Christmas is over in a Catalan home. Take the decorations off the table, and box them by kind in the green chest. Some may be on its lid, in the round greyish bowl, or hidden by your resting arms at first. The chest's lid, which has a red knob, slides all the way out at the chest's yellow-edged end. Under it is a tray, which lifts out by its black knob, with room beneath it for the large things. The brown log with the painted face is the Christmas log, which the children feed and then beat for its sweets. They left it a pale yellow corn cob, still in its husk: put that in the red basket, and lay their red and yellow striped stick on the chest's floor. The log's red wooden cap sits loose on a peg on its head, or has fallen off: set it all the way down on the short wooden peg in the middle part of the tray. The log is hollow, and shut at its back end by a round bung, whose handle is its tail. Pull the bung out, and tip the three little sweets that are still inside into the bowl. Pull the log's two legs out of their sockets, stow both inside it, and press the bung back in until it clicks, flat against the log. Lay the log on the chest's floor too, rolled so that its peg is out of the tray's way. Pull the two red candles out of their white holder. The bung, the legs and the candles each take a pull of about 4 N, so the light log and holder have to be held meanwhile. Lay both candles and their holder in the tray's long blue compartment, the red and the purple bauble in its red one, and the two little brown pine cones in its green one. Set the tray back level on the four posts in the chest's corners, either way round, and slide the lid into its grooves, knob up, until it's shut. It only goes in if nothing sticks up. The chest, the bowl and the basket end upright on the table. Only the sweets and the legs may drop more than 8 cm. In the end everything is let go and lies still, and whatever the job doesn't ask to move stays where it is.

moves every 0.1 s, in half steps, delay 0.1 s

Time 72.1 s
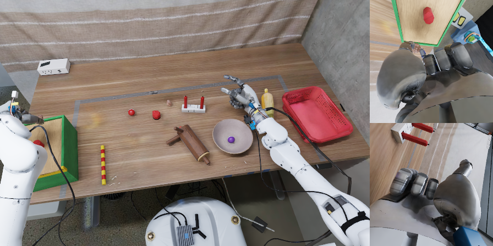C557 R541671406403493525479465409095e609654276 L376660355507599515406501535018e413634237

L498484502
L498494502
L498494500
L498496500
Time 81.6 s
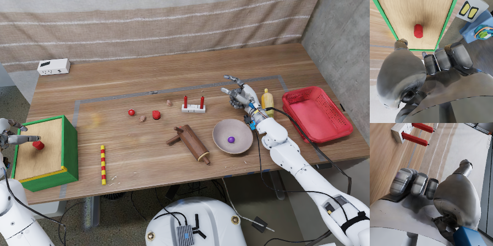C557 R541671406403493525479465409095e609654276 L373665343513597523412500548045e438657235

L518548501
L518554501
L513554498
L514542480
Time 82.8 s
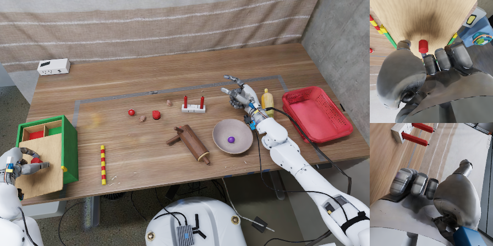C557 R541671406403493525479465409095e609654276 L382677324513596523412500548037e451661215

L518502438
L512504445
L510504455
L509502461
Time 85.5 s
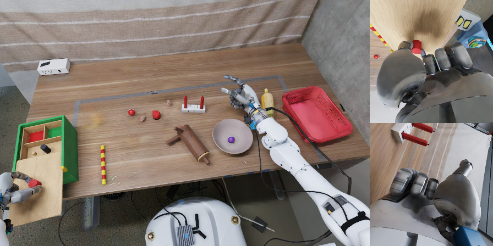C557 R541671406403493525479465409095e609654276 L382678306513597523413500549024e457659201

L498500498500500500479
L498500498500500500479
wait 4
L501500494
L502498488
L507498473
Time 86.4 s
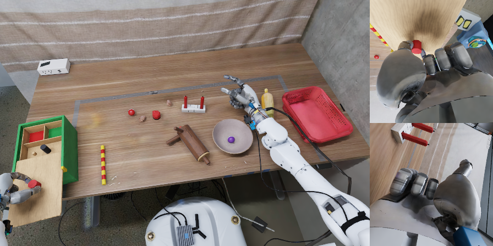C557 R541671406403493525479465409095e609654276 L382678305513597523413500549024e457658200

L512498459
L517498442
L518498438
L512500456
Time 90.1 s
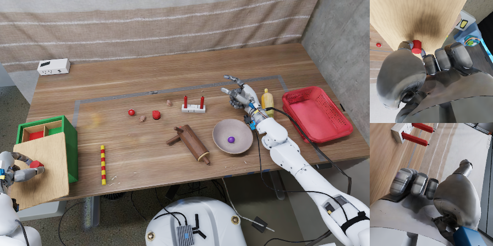C557 R541671406403493525479465409095e609654276 L393658315510597523409500541024e447657205

L512496553500500498490
L509496563e458492551
L518494581500500498490e452490560
L511498551
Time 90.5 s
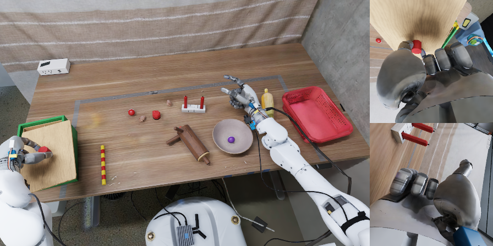C557 R541671406403493525479465409095e609654276 L395657326511597524409500541024e442657214

L513504551
L511508561500498500490
L516510576e478492561
L513506549e477490536
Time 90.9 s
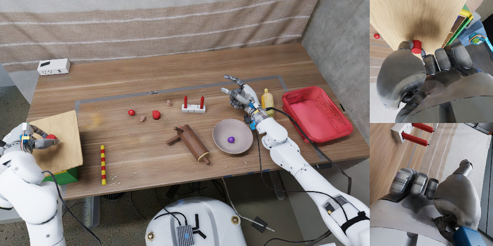C557 R541671406403493525479465409095e609654276 L397658338511597524408501540024e438657224

L512508547498498502490
L511512561
L520516577
L511508551
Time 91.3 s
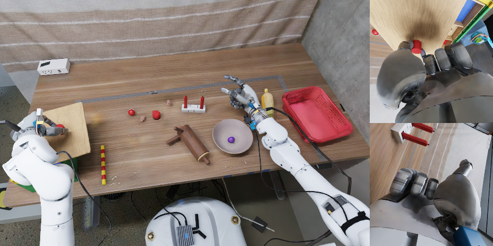C557 R541671406403493525479465409095e609654276 L399661349510597523408500539024e436656233

L511508549502498498490
L509512561
L517516574e501488561
L511508549e494488542
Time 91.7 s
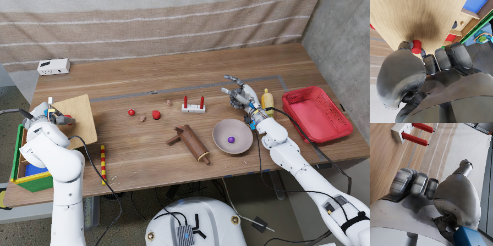C557 R541671406403493525479465409095e609654276 L401663360511596524408501538024e438655242

L510506547498498502490
L509512561
L517514574
L511508549
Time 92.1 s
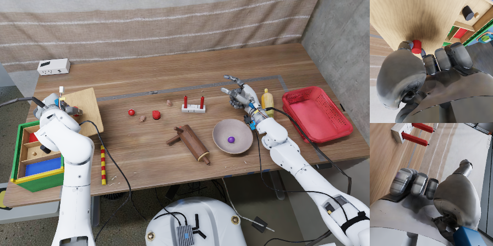C557 R541671406403493525479465409095e609654276 L403666371510597523407501537024e439653252

L509506549500498500490
L509512561
L517516574500498500490
L510508547
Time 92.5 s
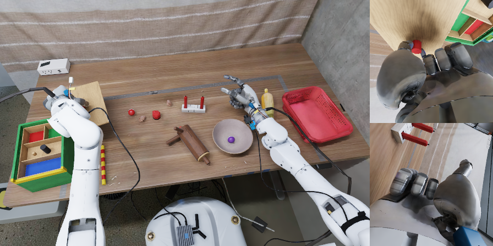C557 R541671406403493525479465409095e609654276 L405668382510597523407501536024e442651261

L509522538
L506540544502496500490
L512548543
L510554532
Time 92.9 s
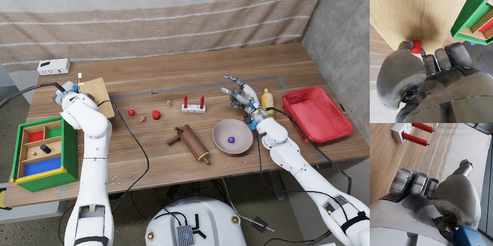C557 R541671406403493525479465409095e609654276 L407674391509597524406500535024e447650268

L503562525498496500490
L504572521
L502546513
L499546508
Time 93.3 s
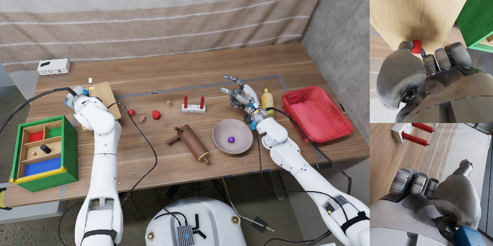C557 R541671406403493525479465409095e609654276 L409686396509597524406501533024e452649272

L496556511500496500490
L502576509
L501574504
L498570500
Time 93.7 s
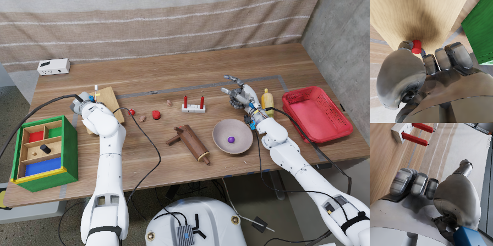C557 R541671406403493525479465409095e609654276 L409698398509597524405501532024e455648274

L496550497
L498530498
L498508502500500500529
L498500502500500500529
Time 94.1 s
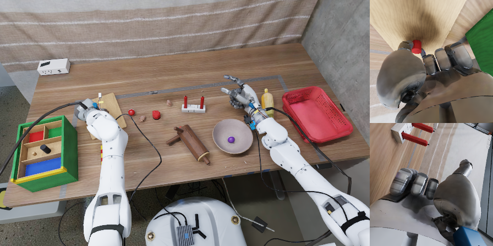C557 R541671406403493525479465409095e609654276 L409707398509597524405501532025e456648275

L498500502500500500522
hold
hold
hold
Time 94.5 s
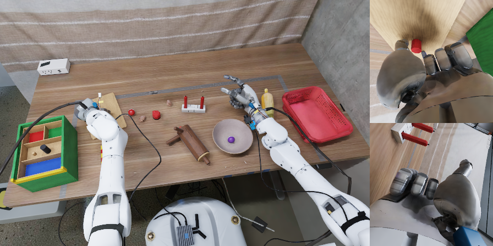C557 R541671406403493525479465409095e609654276 L409707398509597524405501532047e456648275

hold
L500466500
L500432500
L497410504502500502523
L500412502502500502523
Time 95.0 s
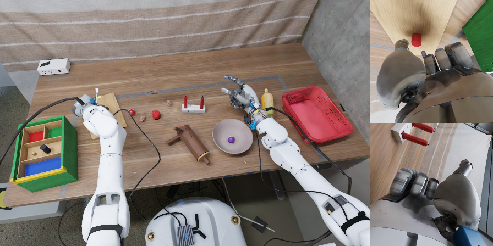C557 R541671406403493525479465409095e609654276 L408699398509597523405502532053e455648275

L502412502502500502512
L501408504
L501444504
L501478504
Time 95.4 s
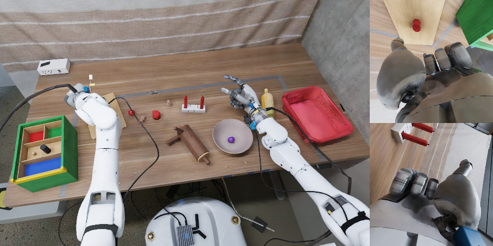C557 R541671406403493525479465409095e609654276 L408683398509597524405501531069e452647275

hold
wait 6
L491490484501500496500
L479480470501502492500
L464470453502500490500
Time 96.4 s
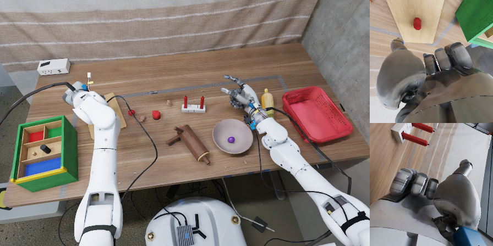C557 R541671406403493525479465409095e609654276 L408681396511597524405503532069e450647273

L458468443504500491500
L457468445504500491500
L456478441503502493500
L456484439505502493500
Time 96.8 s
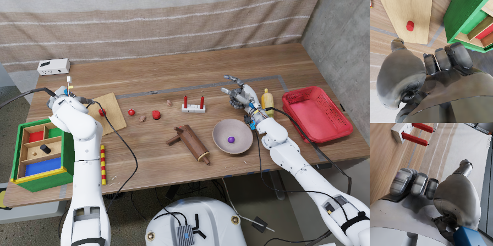C557 R541671406403493525479465409095e609654276 L401675386518595525406509534069e444650265

L453490434505502493500
L451492434505502497500
L450494432506502499500
L454498432506502499500
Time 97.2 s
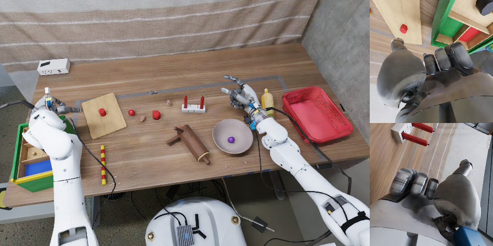C557 R541671406403493525479465409095e609654276 L394673374523593528408512537069e439653253

L450500432506504501500
L450500432506504503500
L448500431506504503500
L451500434507506505500
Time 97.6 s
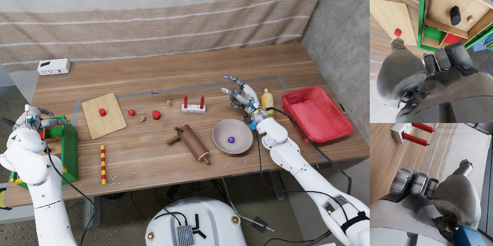C557 R541671406403493525479465409095e609654276 L386673362524592531409510541069e436655241

L454500441507504507500
L462502450503504507500
L471500460503504505500
L473498469
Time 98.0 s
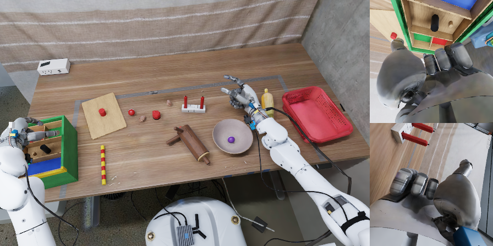C557 R541671406403493525479465409095e609654276 L380673352523592533411505546069e435655230

L481498480
L486496485502502502500
L488496486503504505500
L483498483
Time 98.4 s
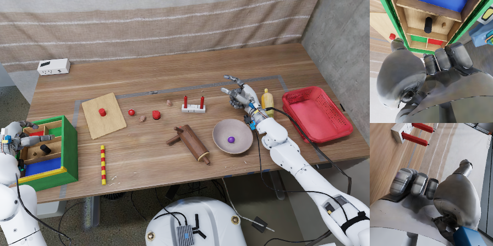C557 R541671406403493525479465409095e609654276 L377672348522591534412503547069e435655227

L485500483
L486498485502500502500
L488498486502502502500
L490500488
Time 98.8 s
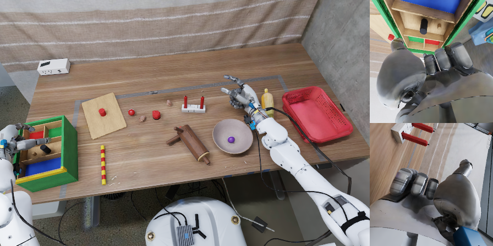C557 R541671406403493525479465409095e609654276 L375672346521591535413502548069e435655224

L489500492
L494498497
L496498499
L496498499
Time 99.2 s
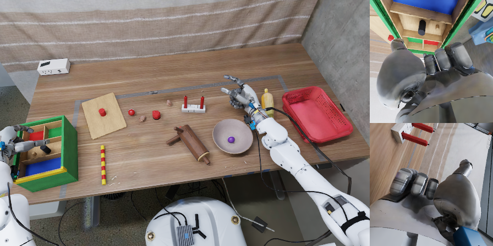C557 R541671406403493525479465409095e609654276 L374672344521591535413501549069e434655223

L496498499
hold
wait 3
L498508498500500500475
L497518495500500500475
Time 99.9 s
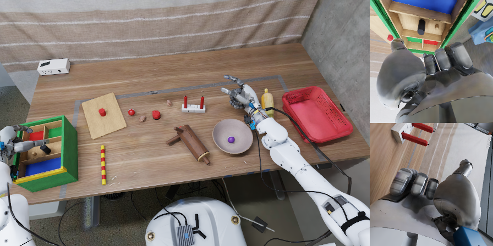C557 R541671406403493525479465409095e609654276 L374672344521591535413501549064e434655223

L496534489500500500492
L496542487
L498538487
L500530492
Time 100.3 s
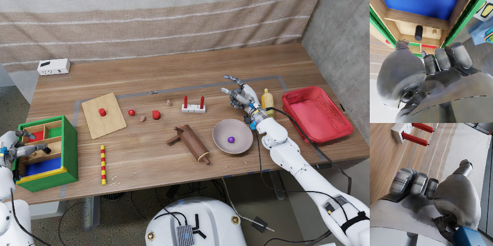C557 R541671406403493525479465409095e609654276 L373678343520591535413500549045e436655221

L501524496
L501524496
L502520498
L502518498
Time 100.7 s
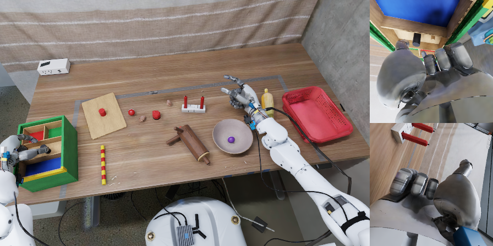C557 R541671406403493525479465409095e609654276 L372682342520591535413500548045e437656220

L504518501
L506520501
L506518501
L506514499498500498460
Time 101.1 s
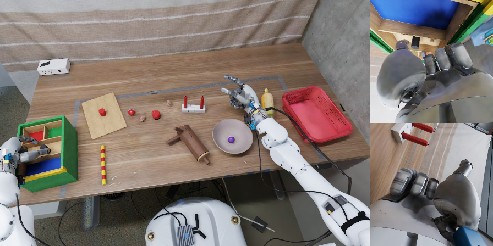C557 R541671406403493525479465409095e609654276 L372684342519591536412500548045e437656220

L508514500498500498460
L508514500498500498483
L507514497498500498485
L507514497496500497485
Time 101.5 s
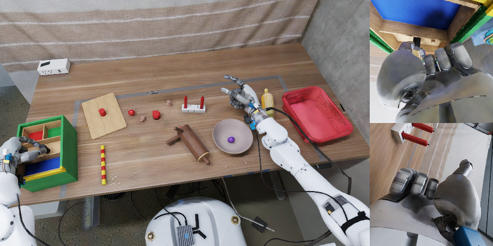C557 R541671406403493525479465409095e609654276 L372684342519591536412499548018e437656220

L507514497496500497485
L507514497
L507514497
L507514497
L507514497
L507514497
L507512497
L507514497
L507514497
L507512497
L507512497
L507514497
L507514497
L507512497
L507492497
L507472497
L502452500
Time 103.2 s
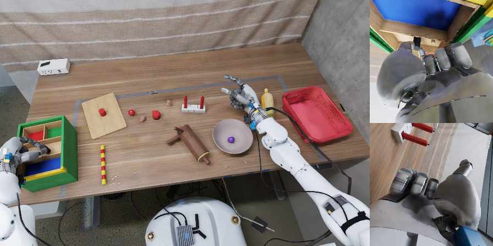C557 R541671406403493525479465409095e609654276 L373684341521592535412502548018e437656220

L495436503
L493428505
L493428505
L493428505
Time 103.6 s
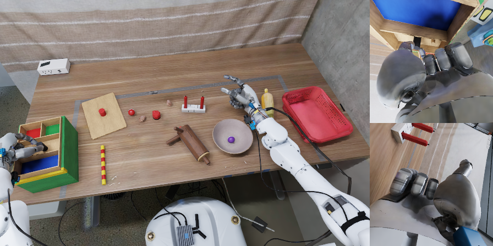C557 R541671406403493525479465409095e609654276 L374676341522592533413503548018e435655221

L495428505
L495450505
L495470505
L495486503
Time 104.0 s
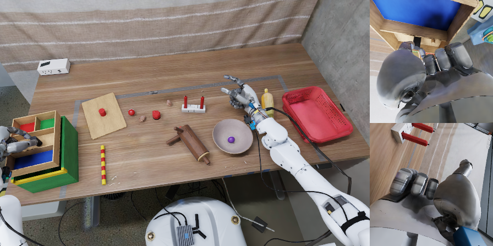C557 R541671406403493525479465409095e609654276 L373667341521592534413502548018e433654222

L495486503
L495484503
L495484503
L495488503
L498494502
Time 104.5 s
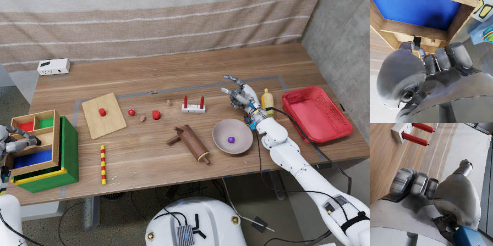C557 R541671406403493525479465409095e609654276 L373666341521592534412502548018e433653222

L498496502
hold
hold
hold
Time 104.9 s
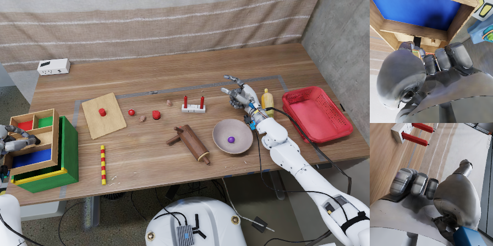C557 R541671406403493525479465409095e609654276 L373666342520592535412501548018e433653222

hold
L519492495496504501490
L536482492493508503490
L558478495493510505490
L572484497493510503490
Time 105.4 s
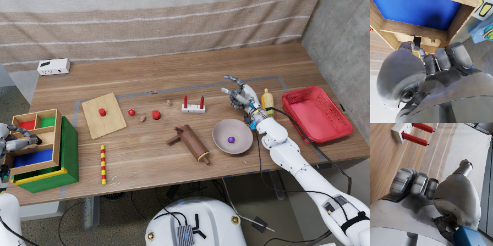C557 R541671406403493525479465409095e609654276 L377663341520593532414501551018e432653221

L580488499494510501490
L579494501496510501490
L581500501496508501490
L583504501496508499490
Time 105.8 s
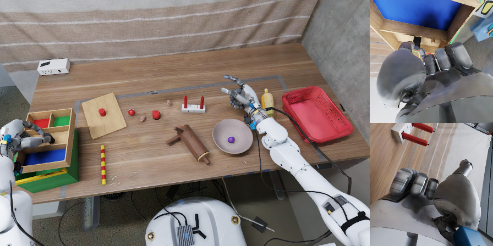C557 R541671406403493525479465409095e609654276 L391660340520594527417501556018e434654219

L555504502498506498490
L553510502
L563518502500502498490
L584522506500508498490
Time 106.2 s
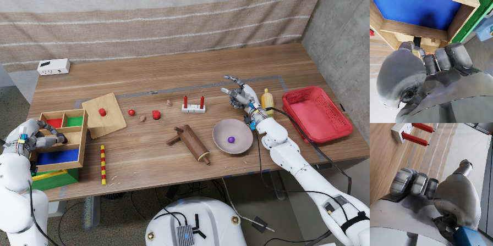C557 R541671406403493525479465409095e609654276 L402660341520594526418502558018e437655218

L556516504
L554516504
L562518504502502498490
L585524504503506496490
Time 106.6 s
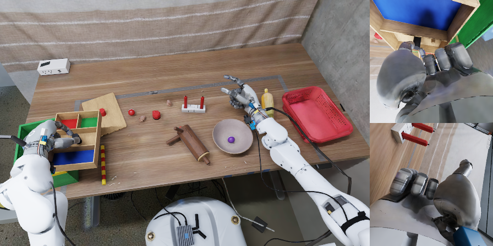C557 R541671406403493525479465409095e609654276 L413663342521594527420501560018e441657216

L555518500
L553524502
L558530505500502498490
L579540504501506496490
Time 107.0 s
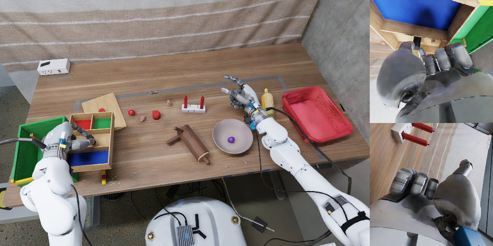C557 R541671406403493525479465409095e609654276 L423667342522594527421500561018e446659214

L575544504
L571548503501502496490
L573552503
L549538501
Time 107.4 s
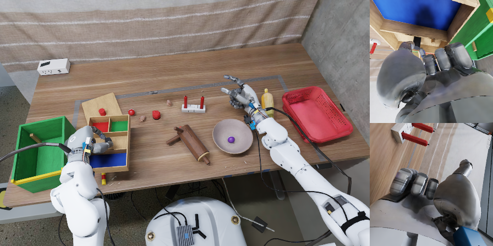C557 R541671406403493525479465409095e609654276 L436674344523593529422500562018e453661211

L549536501501502496490
L552540504
L569554503501504496490
L551538501
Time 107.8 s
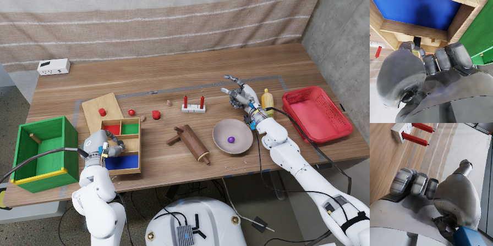C557 R541671406403493525479465409095e609654276 L445681345524592530422500563018e459662209

L537544499e530502489
L535556500e535502488
L541564499
L527568497
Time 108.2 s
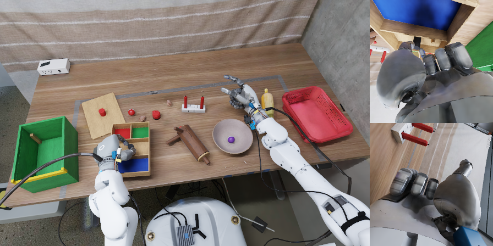C557 R541671406403493525479465409095e609654276 L452690345525592530423500563018e464662207

L514570499
L507556495
L505534495
L504514499500500500529
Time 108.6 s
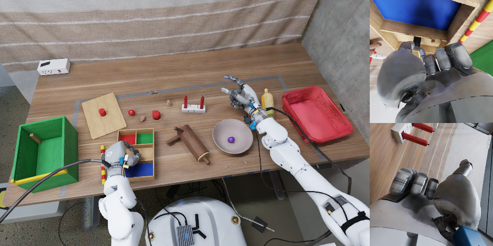C557 R541671406403493525479465409095e609654276 L454701345525592530423501564018e466662206

L504506499500500500529
L504504499500500498522
L505504497
L503506496
